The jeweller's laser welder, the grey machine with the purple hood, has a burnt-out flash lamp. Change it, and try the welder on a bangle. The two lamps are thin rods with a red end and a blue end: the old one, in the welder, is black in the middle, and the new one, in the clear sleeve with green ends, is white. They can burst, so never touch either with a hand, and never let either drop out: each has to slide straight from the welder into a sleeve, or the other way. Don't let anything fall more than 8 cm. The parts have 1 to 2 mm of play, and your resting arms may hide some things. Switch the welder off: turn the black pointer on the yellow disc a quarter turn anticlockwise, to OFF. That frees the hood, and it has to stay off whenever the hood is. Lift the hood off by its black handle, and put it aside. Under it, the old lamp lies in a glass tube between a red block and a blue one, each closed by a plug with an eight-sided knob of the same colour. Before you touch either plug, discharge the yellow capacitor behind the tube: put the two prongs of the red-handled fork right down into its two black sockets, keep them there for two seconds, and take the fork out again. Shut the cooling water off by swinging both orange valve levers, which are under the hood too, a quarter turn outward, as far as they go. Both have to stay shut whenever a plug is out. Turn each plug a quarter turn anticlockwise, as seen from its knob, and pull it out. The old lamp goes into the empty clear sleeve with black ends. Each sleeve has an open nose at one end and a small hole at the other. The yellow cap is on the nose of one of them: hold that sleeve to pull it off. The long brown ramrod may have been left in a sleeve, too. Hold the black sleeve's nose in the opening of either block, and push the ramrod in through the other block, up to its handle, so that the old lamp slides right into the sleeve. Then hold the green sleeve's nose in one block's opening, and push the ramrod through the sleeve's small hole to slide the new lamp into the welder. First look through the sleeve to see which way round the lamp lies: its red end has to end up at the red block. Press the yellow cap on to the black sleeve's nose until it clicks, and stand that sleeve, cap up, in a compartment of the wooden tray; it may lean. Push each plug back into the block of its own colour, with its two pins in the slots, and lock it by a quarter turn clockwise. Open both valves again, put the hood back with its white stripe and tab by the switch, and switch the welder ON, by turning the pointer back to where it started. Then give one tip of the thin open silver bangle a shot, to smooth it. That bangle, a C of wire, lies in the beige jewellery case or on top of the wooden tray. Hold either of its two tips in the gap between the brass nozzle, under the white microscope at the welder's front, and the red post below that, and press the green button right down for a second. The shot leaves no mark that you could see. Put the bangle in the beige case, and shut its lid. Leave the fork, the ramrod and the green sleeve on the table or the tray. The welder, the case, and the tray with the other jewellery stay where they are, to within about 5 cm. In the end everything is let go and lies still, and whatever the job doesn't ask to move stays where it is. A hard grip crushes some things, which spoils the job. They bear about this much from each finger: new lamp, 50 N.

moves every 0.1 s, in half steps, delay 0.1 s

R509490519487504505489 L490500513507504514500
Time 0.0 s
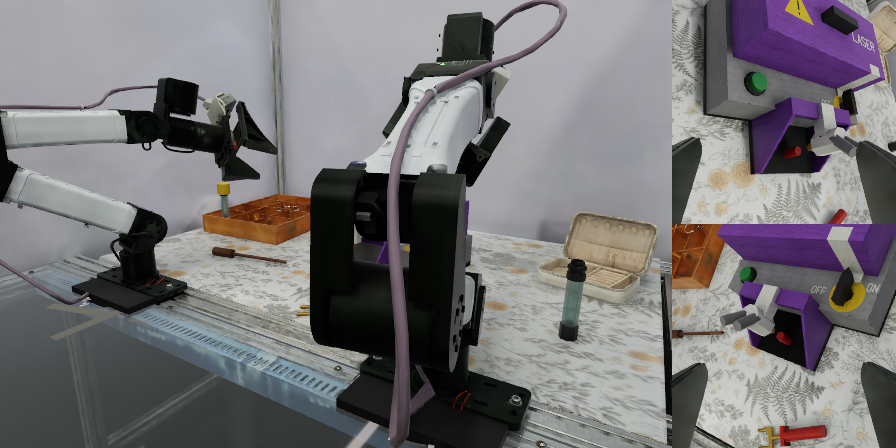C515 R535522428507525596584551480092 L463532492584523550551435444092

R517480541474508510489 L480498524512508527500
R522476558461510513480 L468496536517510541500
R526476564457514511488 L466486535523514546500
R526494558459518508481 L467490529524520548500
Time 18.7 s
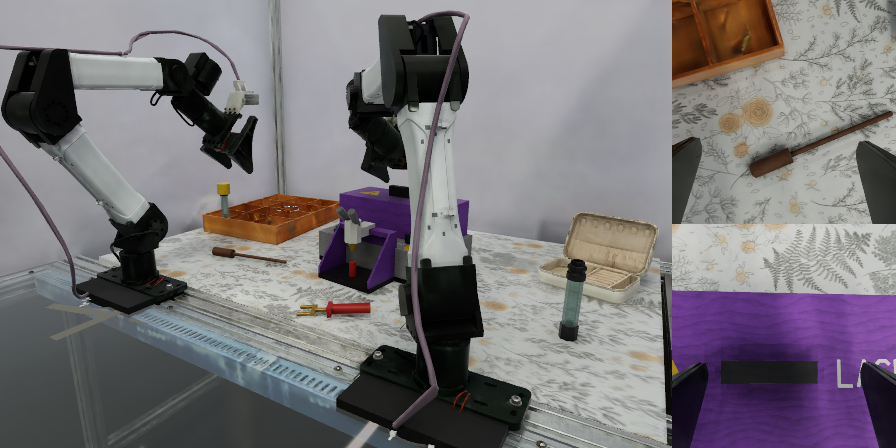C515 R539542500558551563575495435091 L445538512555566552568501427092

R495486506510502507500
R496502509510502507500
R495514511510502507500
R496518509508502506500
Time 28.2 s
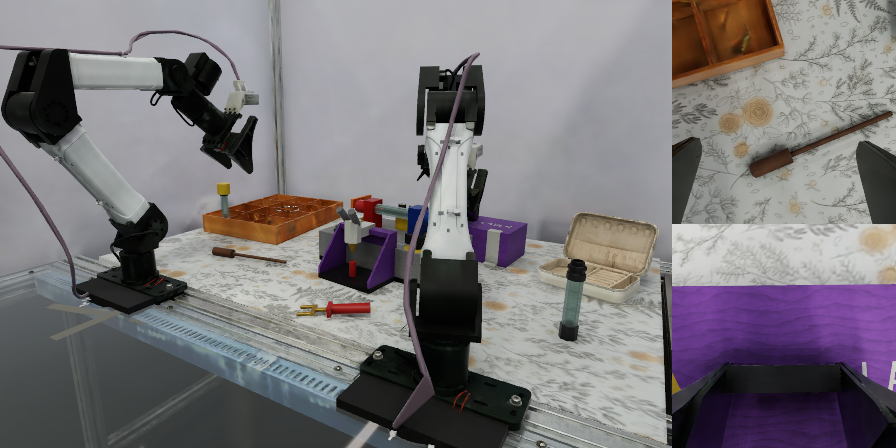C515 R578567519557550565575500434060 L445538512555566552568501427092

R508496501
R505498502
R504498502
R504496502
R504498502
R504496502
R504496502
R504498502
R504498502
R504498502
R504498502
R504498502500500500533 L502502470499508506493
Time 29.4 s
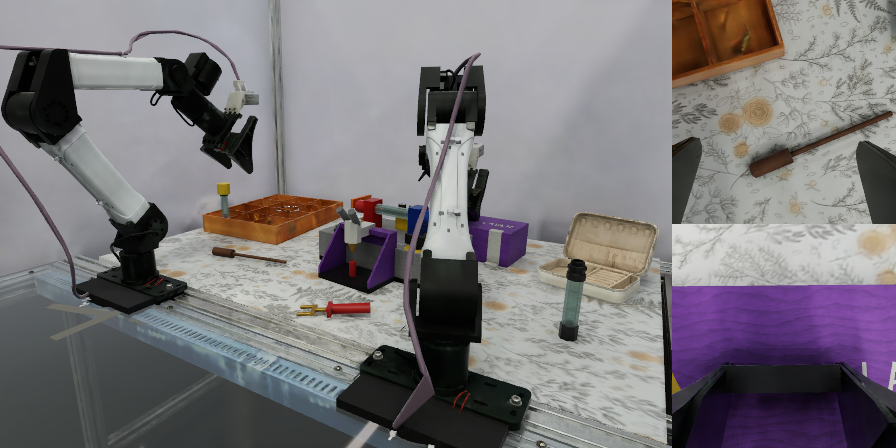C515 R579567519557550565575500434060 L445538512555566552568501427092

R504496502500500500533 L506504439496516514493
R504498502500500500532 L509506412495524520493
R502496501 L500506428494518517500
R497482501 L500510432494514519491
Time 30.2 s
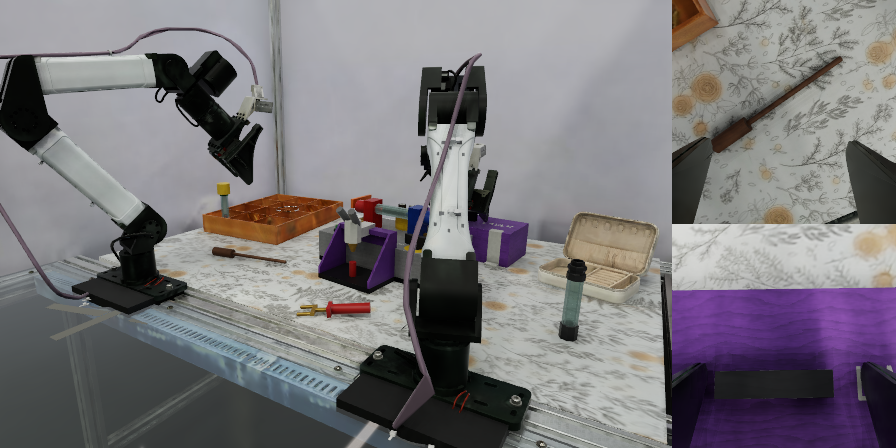C515 R580567519557550565575500434092 L452541491556574536549506413080

R496428500 L509518447495504520491
R495418498 L522524431496512524493
R495420498 L516518446496508518500
R494432495 L516516455498504519492
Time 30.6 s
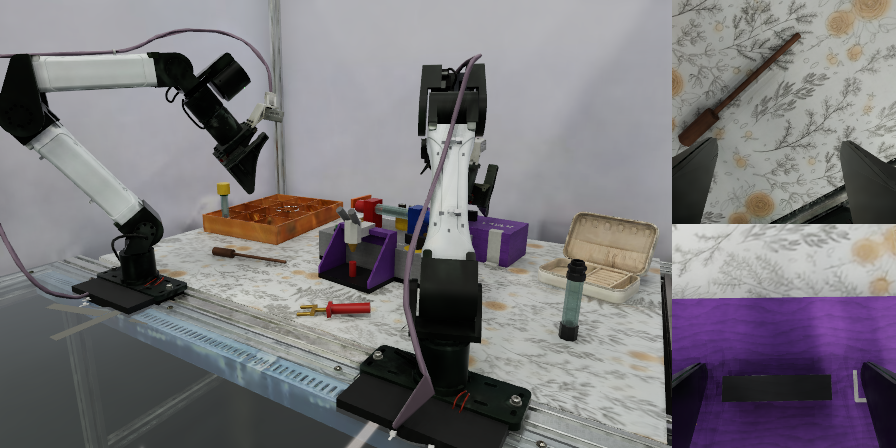C515 R580564520557551565575500434092 L456544481553580528538507408073

R494440495 L520516456499504517492
R494440495 L533520441498510519494
R495436498 L524516452497508516500
R494436499507500499500 L526516457498504514492
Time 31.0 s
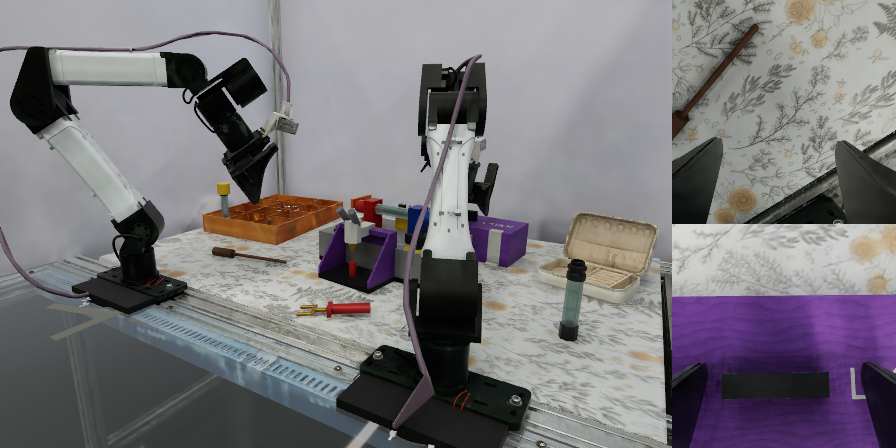C515 R580564519557552564575499434092 L461548471548585522530508405067

R496434500507500499500 L532514458499506513492
R496434500507498499500 L544518445498510514494
R496434500507498499500 L533516456500510511500
R496436500507500499500 L539514458499508508493
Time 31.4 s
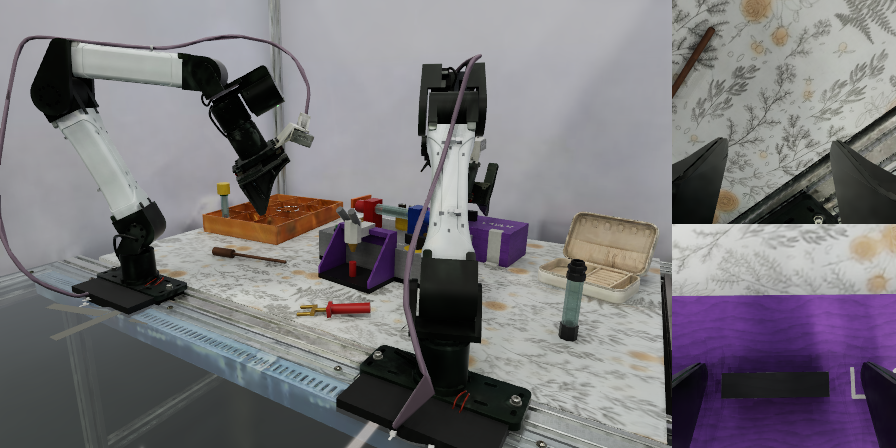C515 R580564519556552564575499434092 L466551463543589517522508403062

R496434500507500499500 L544512456499508508493
R494434499507500499500 L558518445498512510494
R494436499507500499500 L547516455499510508500
R494436499507500499500 L544520456498510510495
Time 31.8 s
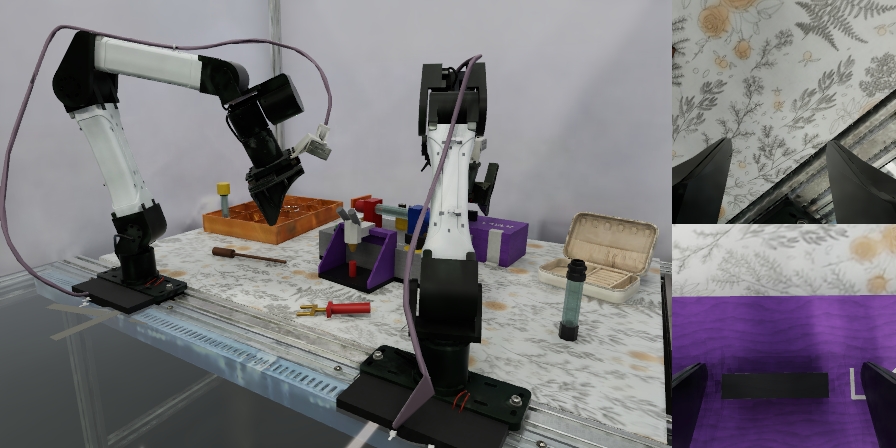C515 R580564519556552564575499434092 L473555456539591513515508401057

R494436499507500499500 L547518453496512509500
R494436499507500499500 L560522439494516513506
R494436499507500499500 L545522450495514511500
R494436499507500499500 L539526452497514512500
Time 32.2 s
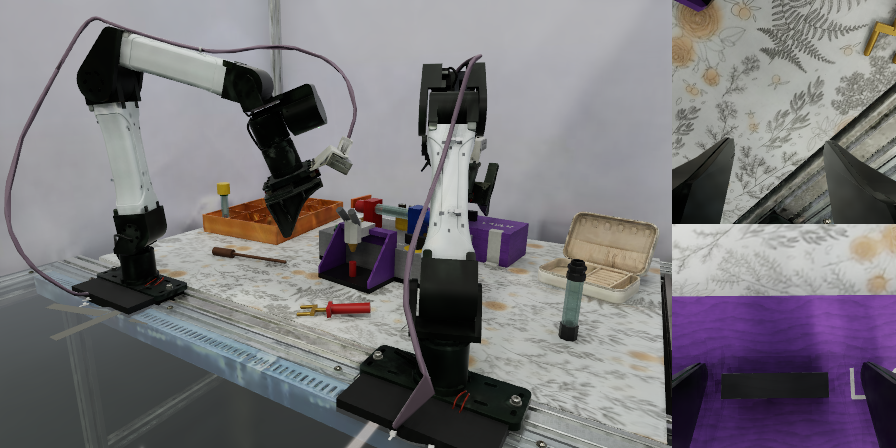C515 R580564519556553564575499434092 L481559449534593510507507401054

R494438499507500499500 L541524453497514512500
R496448500507500499500 L555528441495518515500
R496468500 L540526455498514514500
R496494500 L537532457497516516500
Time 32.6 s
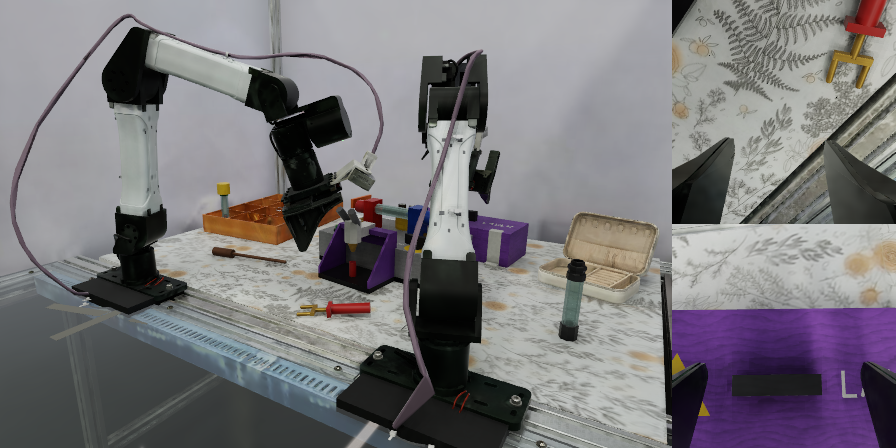C515 R580555519557550566575501434092 L489563442530595505501505400054

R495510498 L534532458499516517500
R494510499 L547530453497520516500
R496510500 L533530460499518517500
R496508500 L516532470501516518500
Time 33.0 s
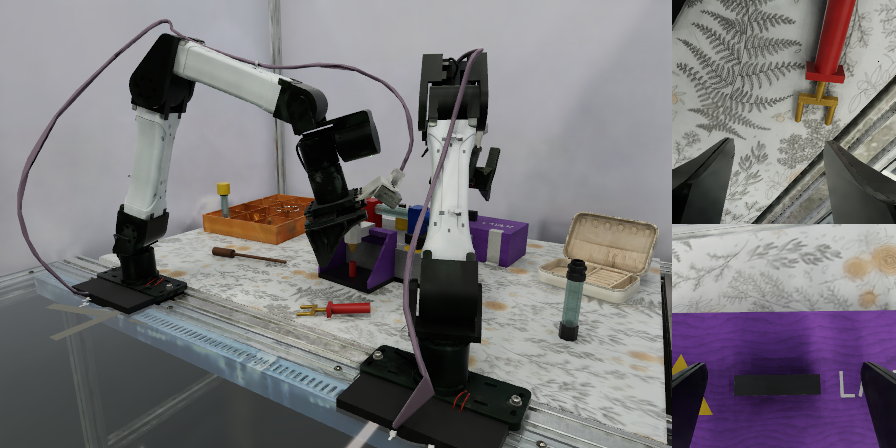C515 R580555519557550566575501434092 L498568435526596502494503400054

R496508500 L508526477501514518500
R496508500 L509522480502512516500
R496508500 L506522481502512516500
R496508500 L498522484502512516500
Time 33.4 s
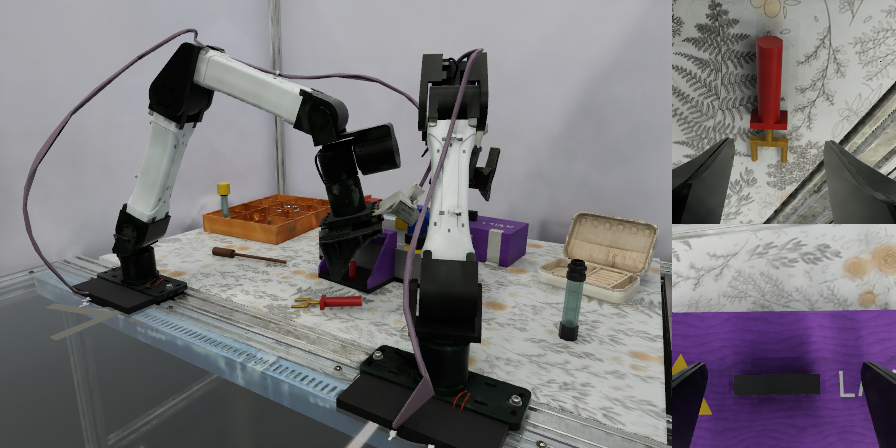C515 R580555519557550566575501434092 L503572431523597500490502401054

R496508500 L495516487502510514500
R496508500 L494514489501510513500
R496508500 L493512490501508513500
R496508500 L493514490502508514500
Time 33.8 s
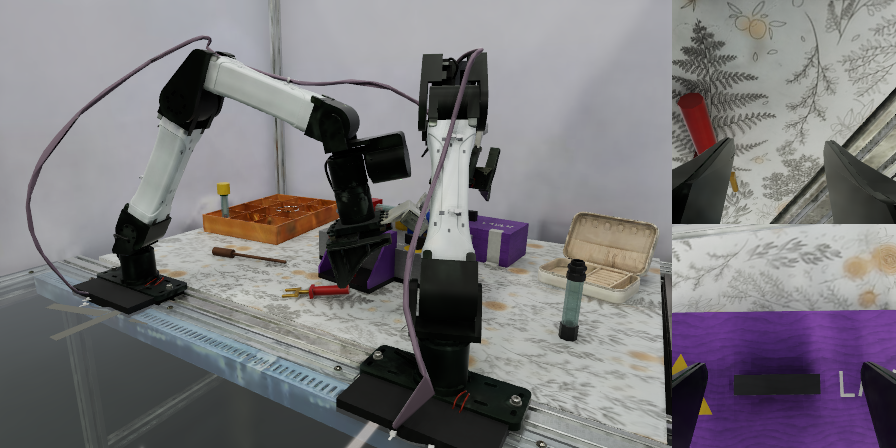C515 R580555519557550566575501434092 L505574429520598499487501401054

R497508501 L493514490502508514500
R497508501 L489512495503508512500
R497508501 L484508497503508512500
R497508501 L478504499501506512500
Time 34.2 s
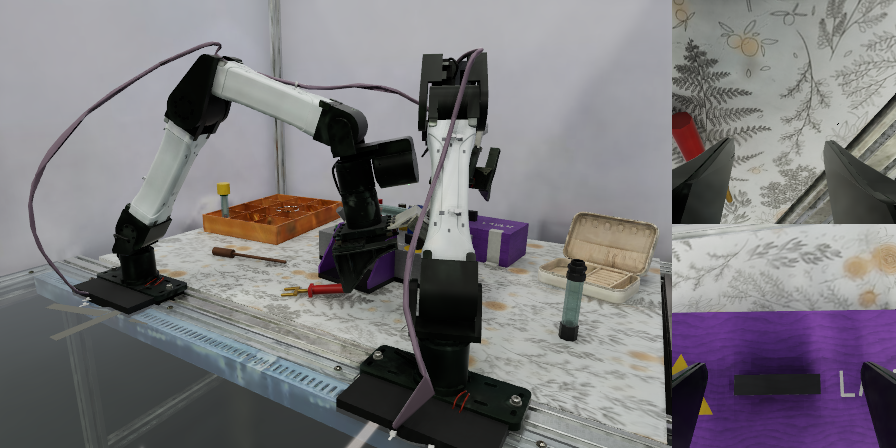C515 R580555519557550566575501434092 L507576428519598498486501401054

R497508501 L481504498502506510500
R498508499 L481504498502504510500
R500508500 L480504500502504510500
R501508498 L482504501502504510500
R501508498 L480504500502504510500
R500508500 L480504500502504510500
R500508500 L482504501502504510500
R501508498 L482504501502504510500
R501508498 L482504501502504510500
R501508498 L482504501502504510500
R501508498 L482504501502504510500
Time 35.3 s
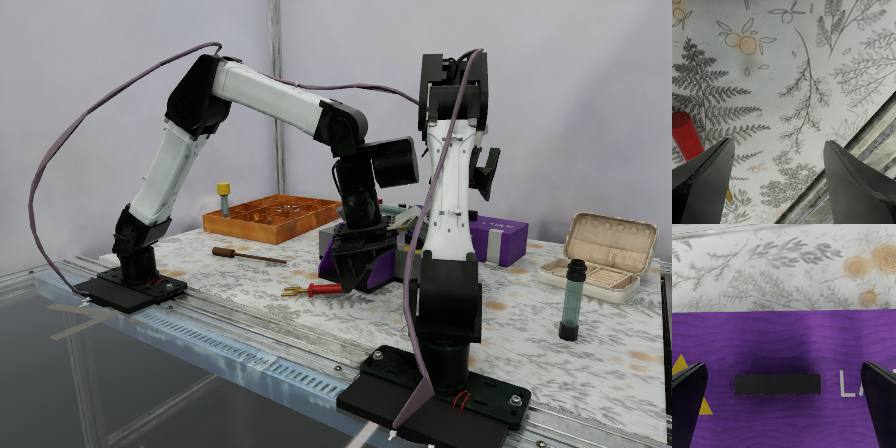C515 R580555519557550566575501434092 L507576428518598498485501401054

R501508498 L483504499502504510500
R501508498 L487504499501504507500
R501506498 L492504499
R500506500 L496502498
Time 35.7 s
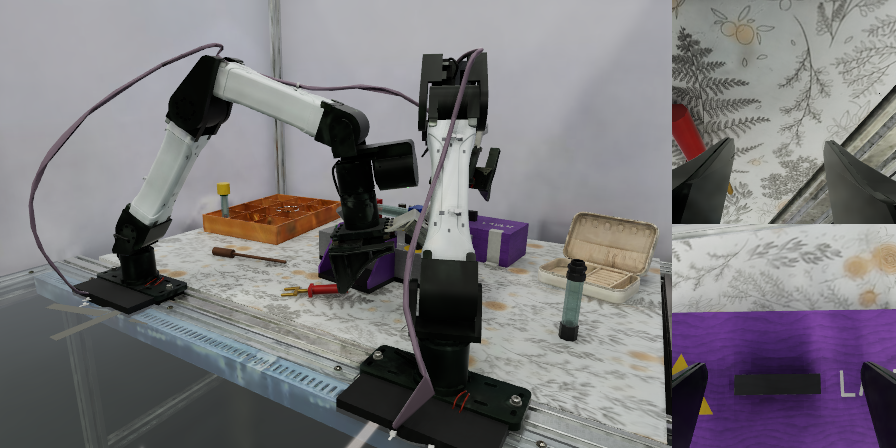C515 R580555519557550566575501434092 L505576428515599498484501401054

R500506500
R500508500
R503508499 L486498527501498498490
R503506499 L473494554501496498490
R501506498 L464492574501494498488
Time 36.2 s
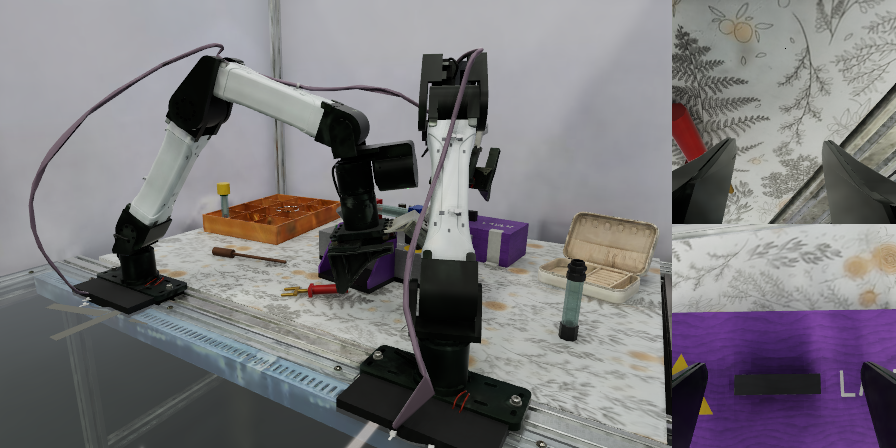C515 R580555519557550566575501434092 L504577429513599498483501402049

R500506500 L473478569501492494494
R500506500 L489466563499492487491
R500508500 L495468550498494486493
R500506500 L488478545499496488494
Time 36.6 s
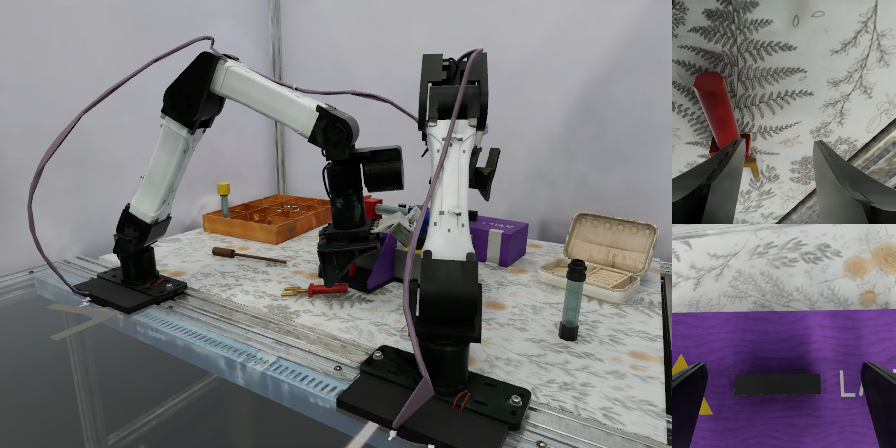C515 R580555519557550566575501434092 L499578438511599500486501401040

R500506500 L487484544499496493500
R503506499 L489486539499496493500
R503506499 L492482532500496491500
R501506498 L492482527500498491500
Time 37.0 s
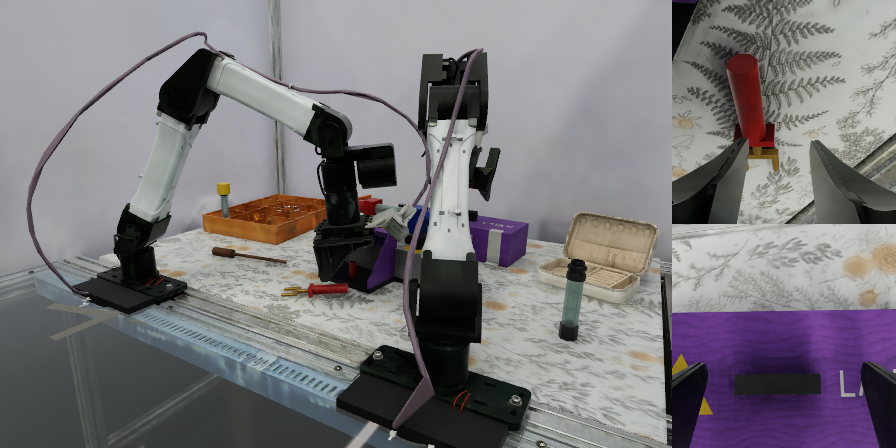C515 R580555519557550566575501434092 L497578443511599500487501401038

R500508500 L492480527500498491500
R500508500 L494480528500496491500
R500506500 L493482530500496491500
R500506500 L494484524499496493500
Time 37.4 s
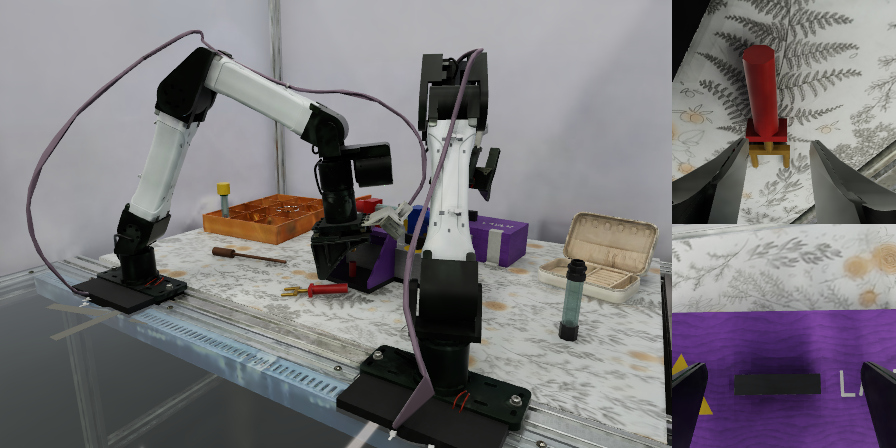C515 R580555519557550566575501434092 L496578445511599500488501401038

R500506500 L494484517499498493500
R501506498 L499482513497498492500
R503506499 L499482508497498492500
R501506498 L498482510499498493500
